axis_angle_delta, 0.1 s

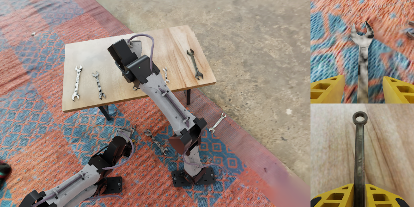R 429 2 331, 73 0 -68, -5 -100 -4, 11. L 205 88 24, 64 -30 -71, -41 -91 1, 41. Camera -39 -49 876, 46 -2 -89, -9 -100 -2

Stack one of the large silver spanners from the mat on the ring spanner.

right position: 0.0 0.0 0.0; rotation: -0.64 0.62 -0.45 0.1; gripper: 0.0
left position: -0.1 0.1 -0.6; rotation: 0.68 0.73 -0.01 1.5; gripper: 4.0
